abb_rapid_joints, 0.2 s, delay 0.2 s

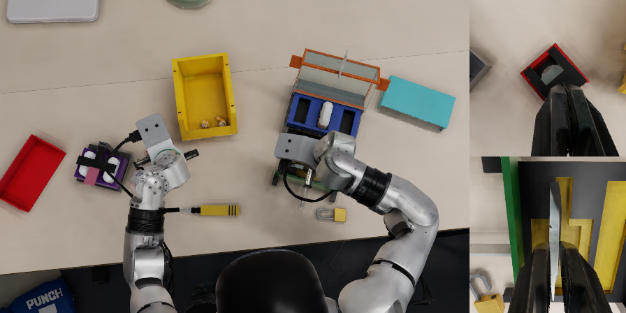R joints -63 -54 50 -10 9 76 62, 282 -157 35, 8 14 -99, 89 -45 1, 8. L joints -55 21 -8 16 -83 59 73, 378 133 31, 54 14 -83, 25 -97 0, 0. Camera 92 33 930, 26 -5 -96, -18 -98 0
T_ROB_R: MoveAbsJ [-63.1,-54.4,49.8,-9.7,8.6,76.3,62.4], vmax, fine, tool0;
T_ROB_R: g_MoveTo 8.3;
T_ROB_L: MoveAbsJ [-54.5,20.7,-8.3,15.9,-83.1,58.6,72.5], vmax, fine, tool0;
T_ROB_L: g_MoveTo 0.0;

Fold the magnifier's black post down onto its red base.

T_ROB_R: g_MoveTo 0.0;
T_ROB_L: MoveAbsJ [-53.5,20.2,-9.2,15.6,-81.8,57.6,71.2], vmax, fine, tool0;
